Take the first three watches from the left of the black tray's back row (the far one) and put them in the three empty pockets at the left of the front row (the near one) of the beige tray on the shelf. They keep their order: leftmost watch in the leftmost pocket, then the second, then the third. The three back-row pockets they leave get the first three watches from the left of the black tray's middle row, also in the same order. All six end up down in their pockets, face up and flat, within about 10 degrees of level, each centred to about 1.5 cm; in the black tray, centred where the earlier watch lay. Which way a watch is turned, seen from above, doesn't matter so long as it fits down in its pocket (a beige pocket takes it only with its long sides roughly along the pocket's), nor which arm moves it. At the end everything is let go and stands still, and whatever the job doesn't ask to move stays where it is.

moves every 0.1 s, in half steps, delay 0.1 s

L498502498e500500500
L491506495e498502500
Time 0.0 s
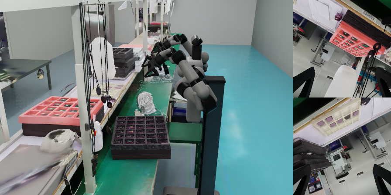C520 R510606762422562510459461418089e603637786 L491606638423562513518541411089e574636587

L482514488500500498500e494502499
L473522484497500496500e490504497
L467528480495500495500e486504498
L460534477495500495500e486506498
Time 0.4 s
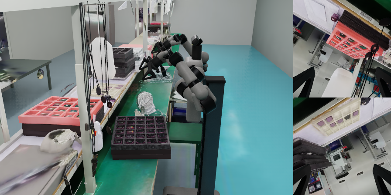C520 R510606762422562510459461418089e603637786 L487611635425565512521540411089e573637587

L456542476495500495500e484508498
L454552476495502493500e482510499
L455560480493504491500e480510499
L455566482493504491500e480510499
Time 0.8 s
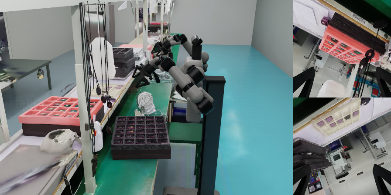C520 R510606762422562510459461418089e603637786 L477622630429570509523535409089e569638586

L458572488490506489500e478512499
L463580493490508487500e476512501
L465584499490512489500e476512501
L472588504488514488500e478514503
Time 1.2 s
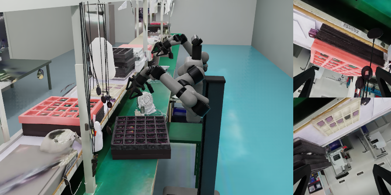C520 R510606762422562510459461418089e603637786 L468639627437577507522527406089e565641586

L479590511488514486500e476514503
L484584518488516488500e476512503
L491584521488518488500e479512505
L500584526488520488500e479512505
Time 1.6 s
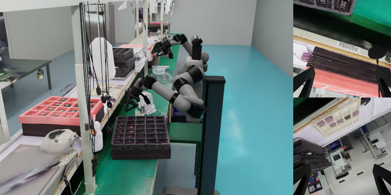C520 R510606762422562510459461418089e603637786 L464660629446584506515516402089e560644587

L504576530488522490500e481510507
L510570531490522489500e481510507
L512564531490520489500e483508507
L514558530491520491500e483508507
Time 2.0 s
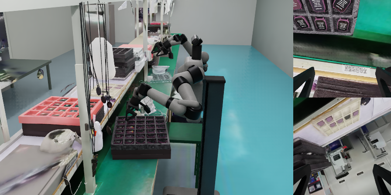C520 R510606762422562510459461418089e603637786 L466677635456589505502507400089e556646588

L516548528493518493500e487506506
L514538524495516493500e489504506
L513530520495514495500e488504504
L508518515495510497500e492502503
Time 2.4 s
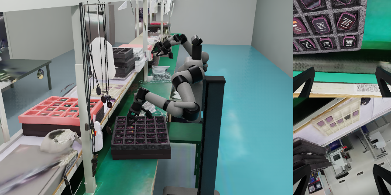C520 R510606762422562510459461418089e603637786 L470688640462592505490502401089e554647589

L505510507498506498500e494502503
Le498500500
hold
hold
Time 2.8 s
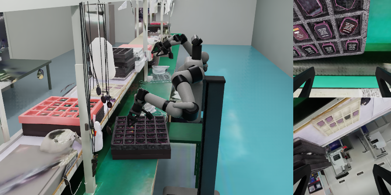C520 R510606762422562510459461418089e603637786 L471690641463593505487500401089e553647589

hold
hold
L486510500501500504460
L471522496501500506460
L455540496503498510468
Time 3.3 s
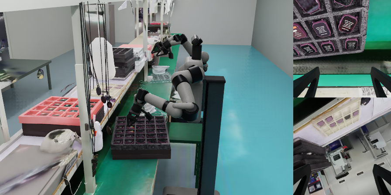C520 R510606762422562510459461418089e603637786 L469691641461592505486500401065e553649591

L438548491502496514488
L437550495504496514500
L439544497506496513500
L445546498506498511500
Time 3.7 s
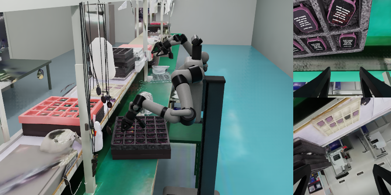C520 R510606762422562510459461418089e603637786 L457701639453588505488499401042e551658598

L449550497504498512500
L469546498501498508500
L488542500
L498528502
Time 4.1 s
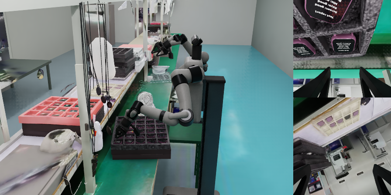C520 R510606762422562510459461418089e603637786 L449711638447585505488499401042e549661601

L498516498
L498506500
L500506500
hold
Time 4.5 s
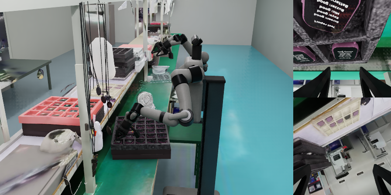C520 R510606762422562510459461418089e603637786 L449714638447585506488499401042e549662601

hold
hold
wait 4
L502510502
L505522503
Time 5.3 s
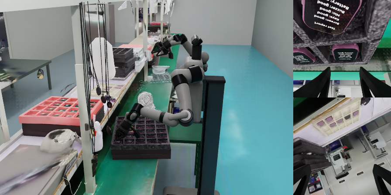C520 R510606762422562510459461418089e603637786 L449714638447585506489500401042e549662601

L506524501
L506520499
L504518499
L502518500
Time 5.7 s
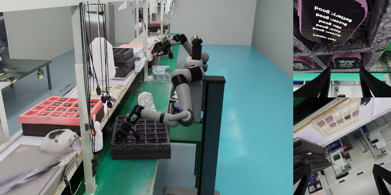C520 R510606762422562510459461418089e603637786 L449718639446584506489499401042e550662602

L502518500
L500514500
L500506502
hold
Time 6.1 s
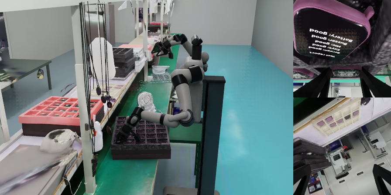C520 R510606762422562510459461418089e603637786 L450721639447585506489499401042e550662602

hold
hold
L500500500502500500486
L500500500502500500486
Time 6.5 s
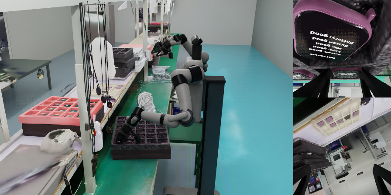C520 R510606762422562510459461418089e603637786 L450721639447585506489500401040e550662602

L500500500500500500491
L500500498500498500492
L500500498500498500492
L498490500
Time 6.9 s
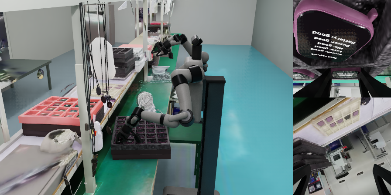C520 R510606762422562510459461418089e603637786 L450721639447585506489500401037e550662602

L496480499
L496472501
L498466502
L500448514
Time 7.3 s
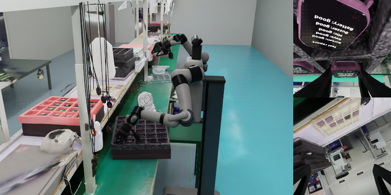C520 R510606762422562510459461418089e603637786 L449718639447585506490500401037e550662602

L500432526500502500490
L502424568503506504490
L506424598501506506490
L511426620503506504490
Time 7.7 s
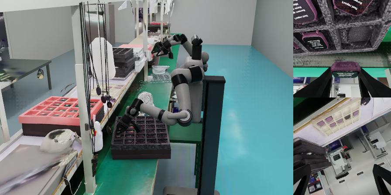C520 R510606762422562510459461418089e603637786 L450705647446584506489500401032e547663604

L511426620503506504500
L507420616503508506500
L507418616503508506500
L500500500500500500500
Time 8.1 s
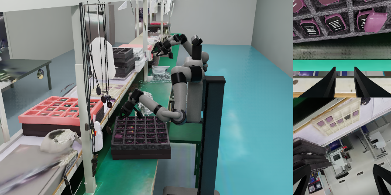C520 R510606762422562510459461418089e603637786 L453692671446584509484501401026e541665611

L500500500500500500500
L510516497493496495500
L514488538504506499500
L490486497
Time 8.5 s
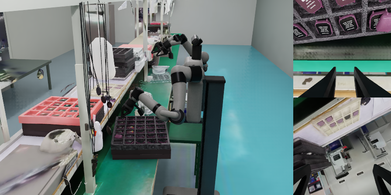C520 R510606762422562510459461418089e603637786 L455691675447584511483502401026e539665613

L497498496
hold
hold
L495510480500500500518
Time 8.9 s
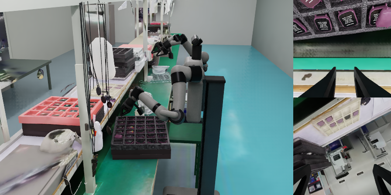C520 R510606762422562510459461418089e603637786 L454690675446584510483501401026e539665612

L493520465500502500518
L490546433498502500511
L489566411498502500500
L493572408
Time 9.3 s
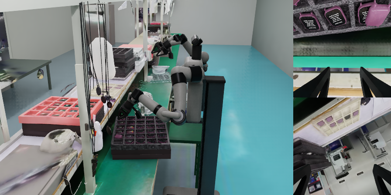C520 R510606762422562510459461418089e603637786 L450694665443582511483502401043e541665610

L497568424498504498500
L500558458
L503552479
L507534503
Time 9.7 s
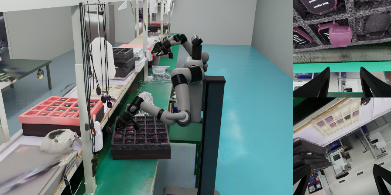C520 R510606762422562510459461418089e603637786 L448705652443581510482499402044e547665606

L506524501
L502510500
L504506501
L504504501
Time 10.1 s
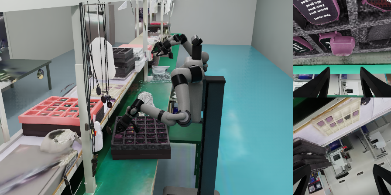C520 R510606762422562510459461418089e603637786 L449709652443582510482500402044e548665606

L504504501
L504504501
L504504501
L502502502
L502502502
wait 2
L503514504
L503528506
L502534502
L502532498
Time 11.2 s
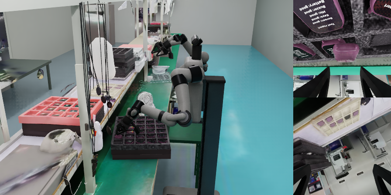C520 R510606762422562510459461418089e603637786 L449713653444582511481500402044e548665606

L500522498
L500518498
L498514498
L498512498e494488489
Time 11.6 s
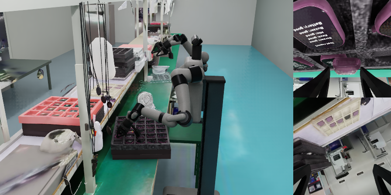C520 R510606762422562510459461418089e603637786 L450717653444582511481500402044e548665606

L498504498e494488489
L497498494
hold
hold
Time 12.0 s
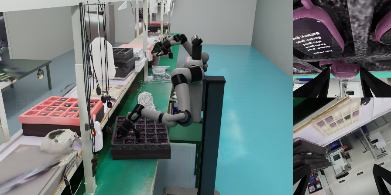C520 R510606762422562510459461418089e603637786 L450719653444582511481500402044e548664605

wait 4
L498500498500500500486
L500500498500500500486
L500500498500500500493
L500500500500500500493
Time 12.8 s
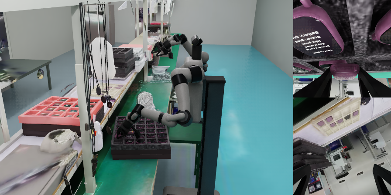C520 R510606762422562510459461418089e603637786 L449719653444582511481500402037e548664605

L500500500500500500493
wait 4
L500490500
L498480500
L498464500
L499456504
L505460518521502493490
